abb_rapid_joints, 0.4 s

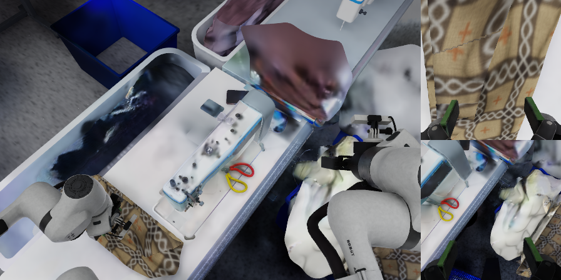R joints -4 -63 -8 -160 -2 127 -5, 351 -343 409, 51 1 -86, -3 -100 -2, 86. L joints -57 -68 90 -165 86 110 79, 305 348 67, 1 3 -100, -88 48 1, 86. Camera -1 13 1161, 49 -1 -87, -3 -100 0
T_ROB_R: MoveAbsJ [-4.0,-63.5,-7.7,-160.4,-2.4,127.3,-4.7], vmax, fine, tool0;
T_ROB_R: g_MoveTo 85.6;
T_ROB_L: MoveAbsJ [-57.2,-68.1,90.1,-164.9,86.0,110.4,78.8], vmax, fine, tool0;
T_ROB_L: g_MoveTo 85.6;

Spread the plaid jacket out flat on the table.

T_ROB_L: MoveAbsJ [-56.3,-70.6,91.3,-161.2,84.5,108.7,132.8], vmax, fine, tool0;
